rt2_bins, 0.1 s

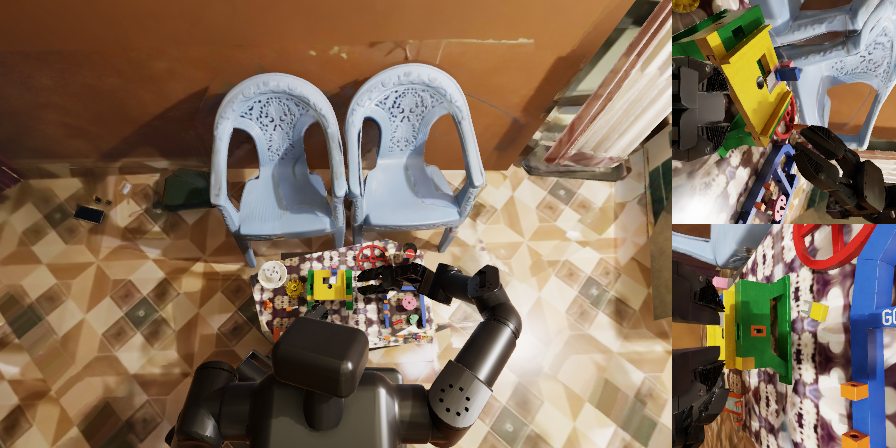R 397 -98 119, 0 77 -64, -100 0 0, 21. L 312 40 78, 73 -59 -34, -63 -78 1, 0. Camera 35 -27 1405, 43 2 -90, 2 -100 -1

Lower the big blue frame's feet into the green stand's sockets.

0 129 112 122 104 127 129 165 125 129 128 128 128 128 255
